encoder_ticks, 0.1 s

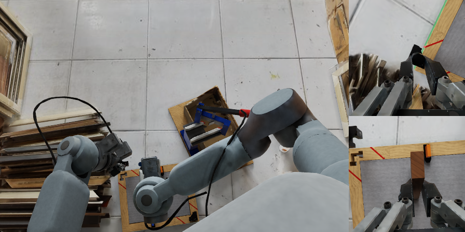R joints -22 71 -70 90 119 23 73, 318 -24 69, 27 -11 -96, -38 -92 0, 12. L joints 36 -69 21 -72 28 32 62, 425 40 71, 2 -28 -96, -100 -5 0, 17. Camera 105 27 1190, 32 -18 -93, -50 -87 0
1800,2860,1249,3069,3399,2305,2876,12,2460,1259,2285,1229,2367,2413,2757,17

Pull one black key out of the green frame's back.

1800,2860,1249,3069,3399,2305,2876,0,2434,1226,2288,1289,2370,2397,2755,0
